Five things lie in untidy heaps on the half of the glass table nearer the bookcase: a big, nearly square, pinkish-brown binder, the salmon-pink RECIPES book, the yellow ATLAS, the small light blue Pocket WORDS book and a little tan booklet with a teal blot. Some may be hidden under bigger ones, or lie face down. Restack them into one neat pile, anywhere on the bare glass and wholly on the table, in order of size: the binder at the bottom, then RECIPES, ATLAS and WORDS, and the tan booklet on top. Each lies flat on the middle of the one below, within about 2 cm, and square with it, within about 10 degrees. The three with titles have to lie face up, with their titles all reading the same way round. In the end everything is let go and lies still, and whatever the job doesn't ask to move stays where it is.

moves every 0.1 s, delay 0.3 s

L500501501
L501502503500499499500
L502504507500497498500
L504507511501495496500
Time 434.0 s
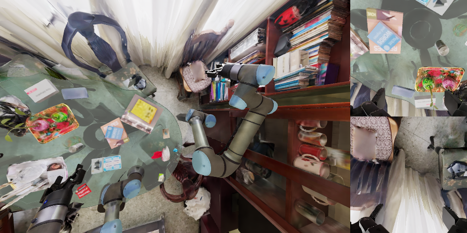C604 R592650320476587542413501450087 L403650179475588540413498450087

L505509516501493495500
L507512519501491493500
L508514522500489492500
L510516524501488492500
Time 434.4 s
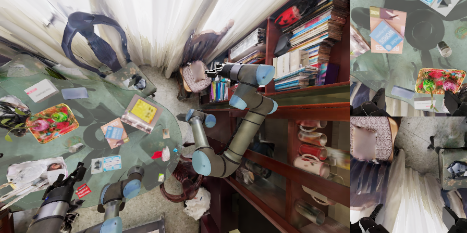C604 R592650320476587542413501450087 L404652182477589540416502446087

L512519526501487491500
L514521528501486491500
L515524529500484490500
L517526531500483490500
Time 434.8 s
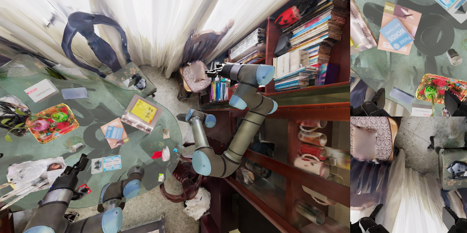C604 R592650320476587542413501450087 L408658191480591537425510434087

L519528531499482489500
L521530531499481489500
L523532531499480489500
L525533531499479489500
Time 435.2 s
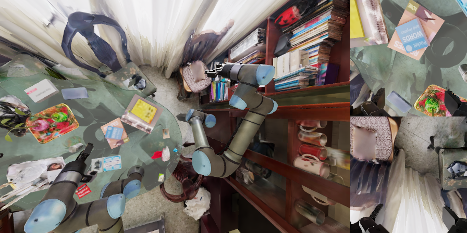C604 R592650320476587542413501450087 L413666200484593534440518422087

L527535530498478489500
L528537528497477489500
L529538526497477490500
L530539524497477491500
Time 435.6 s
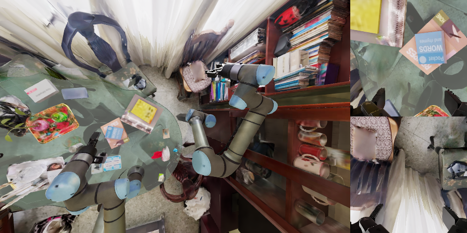C604 R592650320476587542413501450087 L421678211489595529465524409087

L531539523496477491500
L532540521496476492500
L532540519496477492500
L533540516496477494500
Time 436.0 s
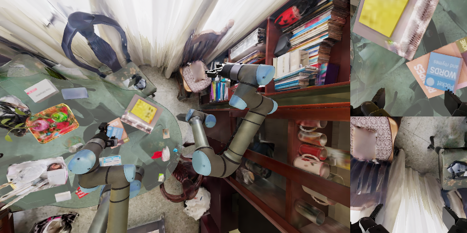C604 R592650320476587542413501450087 L432691220494597523496522403087

L532540514495477494500
L531539511495477495500
L530538509495478495500
L529537507496479496500
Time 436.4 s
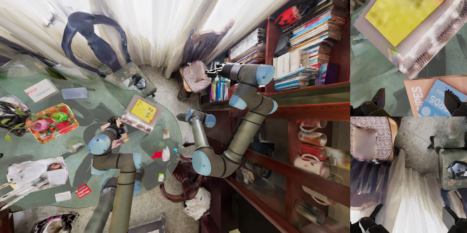C604 R592650320476587542413501450087 L443706227497599516526516405087

L528536506496480497500
L526534504496481498500
L525532502495482498500
L523530501496483498500
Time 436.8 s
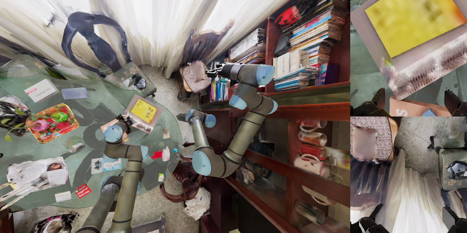C604 R592650320476587542413501450087 L454719230499600510552509415087

L520527500496485499500
L518524499497487499500
L516521499497488500500
L514517499498490500500
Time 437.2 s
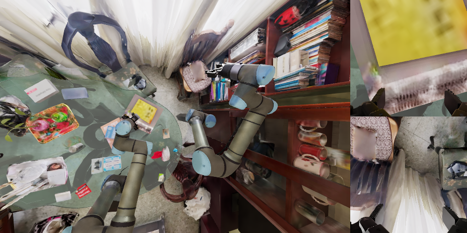C604 R592650320476587542413501450087 L463731231500600504570503429087

L510514499498492500500
L507510499499495500500
L504507499499497500500
L502503499
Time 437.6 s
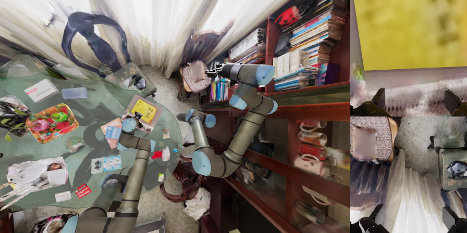C604 R592650320476587542413501450087 L468738231500600501580501440087

hold
hold
hold
hold
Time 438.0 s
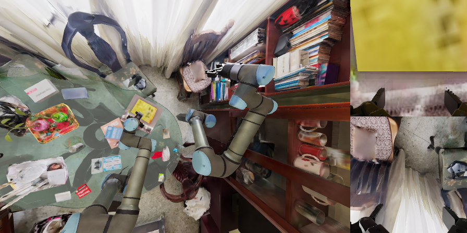C604 R592650320476587542413501450087 L470740230500600500582500443087

L502506501
L504512501
L505515501
L504512501
L503509503
L505505507
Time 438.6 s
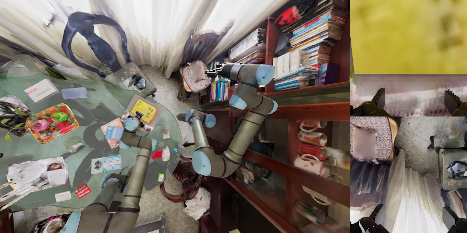C604 R592650320476587542413501450087 L470743231500600500582500443087

L508502512
L506500509
L506501509
L507500510
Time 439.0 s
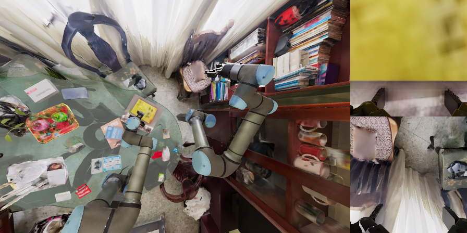C604 R592650320476587542413501450087 L472746232500600499582500443087

L510500514
L510500513
L509500513
L508500512
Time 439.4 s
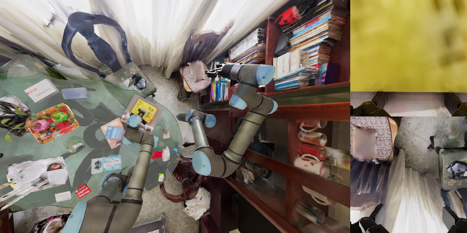C604 R592650320476587542413501450087 L475746236500600500582500443087

L509500513
L509500513
L510500514
L509500513
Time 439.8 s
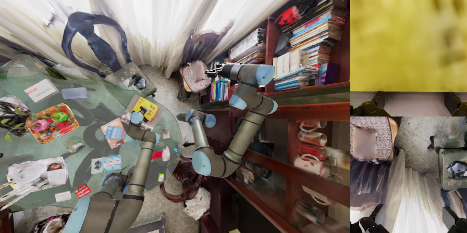C604 R592650320476587542413501450087 L478746241500600500582500443087

L510501513
L509500512
L507500509
L504500506
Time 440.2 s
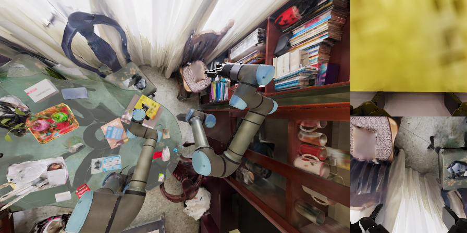C604 R592650320476587542413501450087 L481746246500600500582500443087

L502500503
hold
L499491498
L497482495
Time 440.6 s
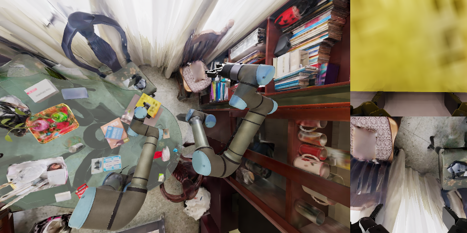C604 R592650320476587542413501450087 L483746248500600499582500443087

L495469493
L495462494
L493455491501500500460
L491452489501500500460
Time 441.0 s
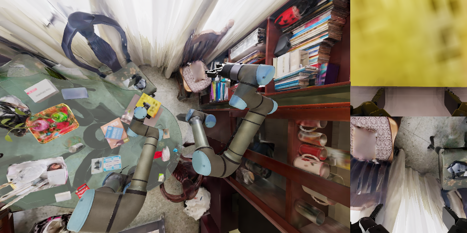C604 R592650320476587542413501450087 L483742247500600499582500443087

L492468491501500500460
L496486496500500500460
L499500500500500500460
L500500500500500500460
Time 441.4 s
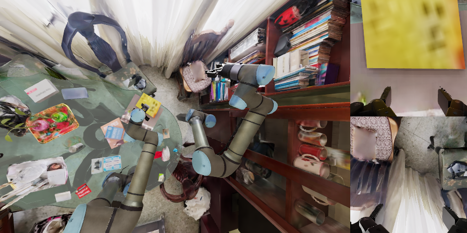C604 R592650320476587542413501450087 L480727244500600500582500443064

L500500500500500500464
L500500500500500500479
L499500500500500500492
hold
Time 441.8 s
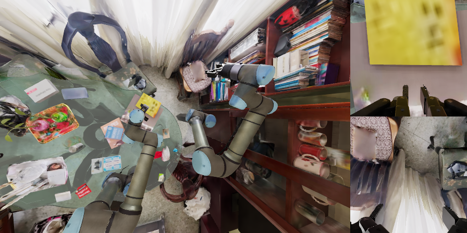C604 R592650320476587542413501450087 L480725243500600500582500443014

hold
L490501497500499499500
L464503486502495498500
L429506467503490497500
L401510445505486496500
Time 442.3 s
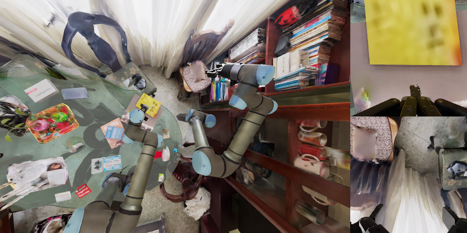C604 R592650320476587542413501450087 L480725243500600500582500443000

L391514426506483496500
L394518410508482497500
L408520402508482498500
L428520405507484498500
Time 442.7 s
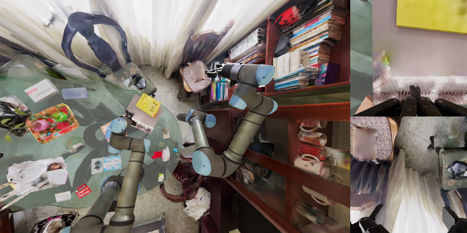C604 R592650320476587542413501450087 L454728230503600504589499454000

L451517420506487498500
L472511447504492499500
L489505476502497500500
L497501494
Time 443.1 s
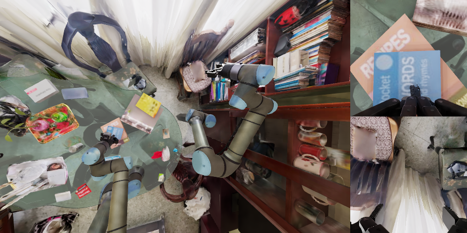C604 R592650320476587542413501450087 L422735196504599514597500474000

L500500500
hold
hold
R497503501499499501500
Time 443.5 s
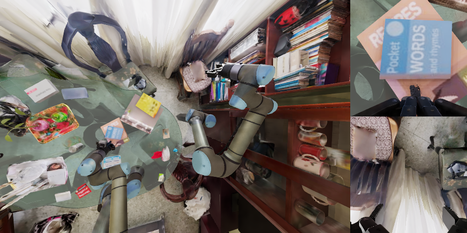C604 R592650320476587542413501450087 L417737186504599517598500478000

R489510504496495503500
R477521508491490505500
R463533511486485508500
R450543511482481511500
R439552507479478513500
R429559501476476514500
R422564493473476515500
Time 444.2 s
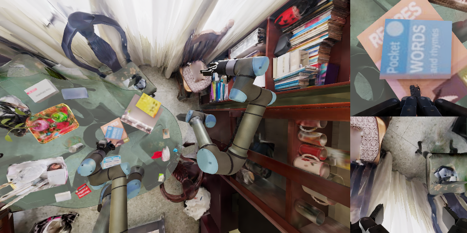C604 R583658323465590528421488440087 L417737186504599517598500478000

R417568483471476515500
R416570473470477515500
R416571463469478514500
R420571455469481512500
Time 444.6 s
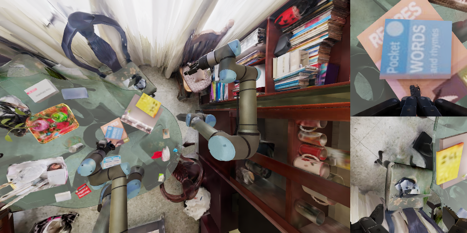C604 R557679322447584487446455429087 L417737186504598517598500478000

R427569448470484509500
R435566444472487507500
R445561444475489505500
R455555447478491503500
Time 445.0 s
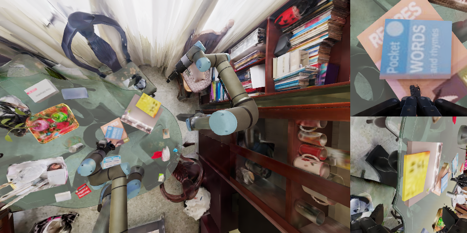C604 R527705309444560444474422443087 L417737186504598517598500478000

R466546454482493502500
R476535464486496501500
R485521477492498500500
R494510489496499500500
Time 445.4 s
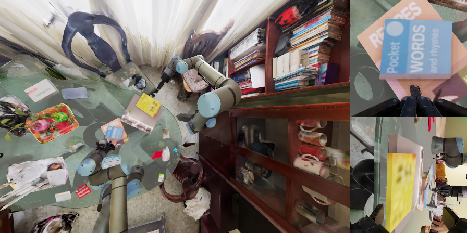C604 R508727289450536421485407467087 L417737186504598517598500478000

R498503497
hold
hold
hold
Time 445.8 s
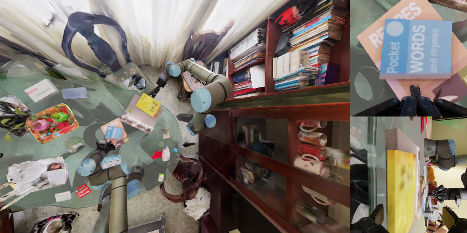C604 R503734281452528417486404476087 L417737186504598517598500478000

hold
R501506500500500500488
R501510500500500500488
R501513500500500500488
R500511498500500499483
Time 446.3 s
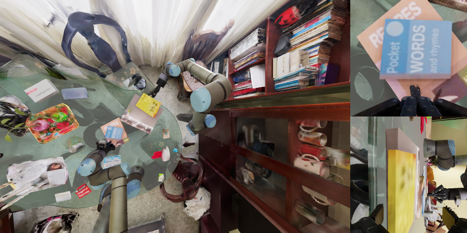C604 R503734281452527416487404476087 L417737186504598517598500478000

R499510496500500500484
R498509495500500500484
R497506494
R496503494
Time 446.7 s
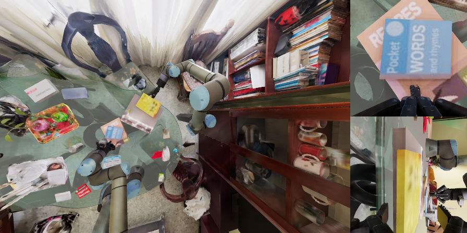C604 R503738281452527417486404476068 L417737186504598517598500478000

R496501493
R497500494
R498500494
R497500495
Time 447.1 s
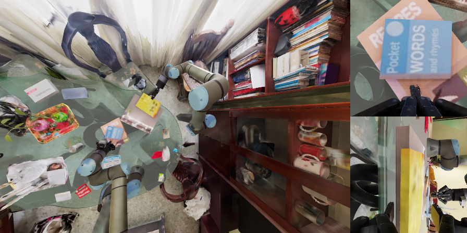C604 R502740279452527417487404476059 L417737186504598517598500478000

R497500495
R497499496
R499499496
R498499497
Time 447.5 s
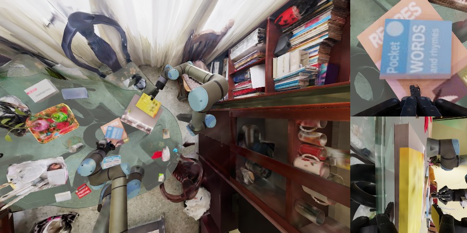C604 R501740277452527417487404476059 L417737186504598517598500478000

R499500497
R498499497
R499499497
R498499497
